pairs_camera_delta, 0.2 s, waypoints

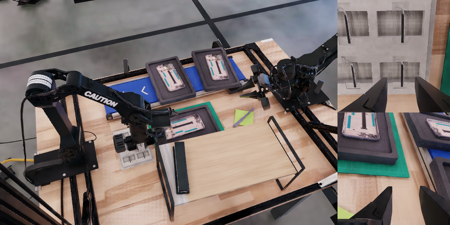R 292 -78 1049, -89 27 36, -16 -93 33, 23. L -98 132 955, 0 60 80, 96 -23 17, 23. Camera 894, 0 -60 -80

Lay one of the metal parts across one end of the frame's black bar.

R: position x=+0 y=+0 z=+0 rotation rx=-0.1 ry=-0.1 rz=+0.1 grip=-1 | L: position x=-1 y=+1 z=-1 rotation rx=+0.0 ry=-0.5 rz=-0.4 grip=+1
